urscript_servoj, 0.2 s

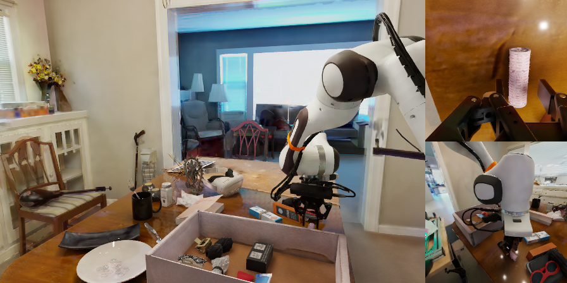R joints -30 33 -24 -115 20 146 23, 347 -490 34, -2 -1 -100, 100 0 -2, 44. Camera 197 548 539, 47 -86 -19, -88 -48 -1
servoj([-0.5308, 0.5733, -0.4126, -2.0151, 0.3490, 2.5446, 0.3953])
rq_move(126)

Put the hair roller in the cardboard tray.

servoj([-0.5462, 0.5902, -0.3925, -2.0100, 0.3717, 2.5587, 0.3789])
rq_move(128)
